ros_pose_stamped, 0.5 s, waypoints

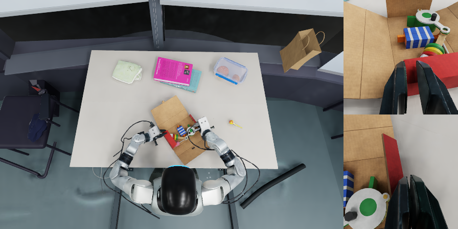R 366 -128 71, 74 32 -60, 41 -91 1, 0. L 307 64 58, 37 -84 -40, -91 -41 0, 11. Camera 57 32 1079, 33 -1 -94, 2 -100 1
right_pose: {position: {x: 0.3661, y: -0.1278, z: 0.0714}, orientation: {x: -0.873, y: -0.188, z: -0.441, w: 0.089}}
right_gripper: {position: 0.0000}
left_pose: {position: {x: 0.3070, y: 0.0636, z: 0.0582}, orientation: {x: 0.701, y: -0.454, z: 0.461, w: 0.300}}
left_gripper: {position: 0.0107}

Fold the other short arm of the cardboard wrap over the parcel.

right_pose: {position: {x: 0.3562, y: -0.1103, z: 0.0648}, orientation: {x: -0.871, y: -0.184, z: -0.444, w: 0.102}}
left_pose: {position: {x: 0.3062, y: 0.0635, z: 0.0528}, orientation: {x: 0.708, y: -0.452, z: 0.452, w: 0.298}}
left_gripper: {position: 0.0106}
